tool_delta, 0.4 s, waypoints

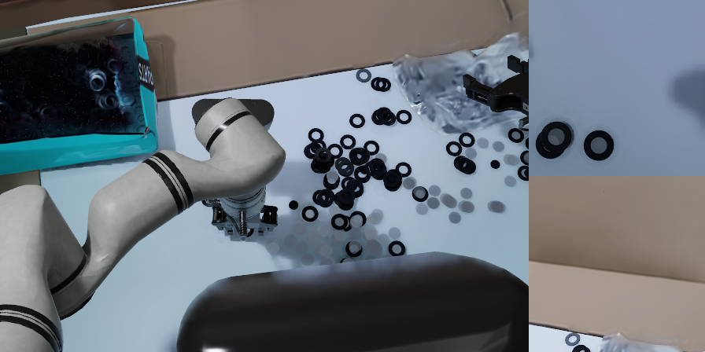R 309 786 430, -35 60 72, 91 2 42, 63. L -27 914 253, 0 100 0, 100 0 -2, 37. Camera 928, 0 94 34, 100 0 0

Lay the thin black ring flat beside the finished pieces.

L500500502500500500490
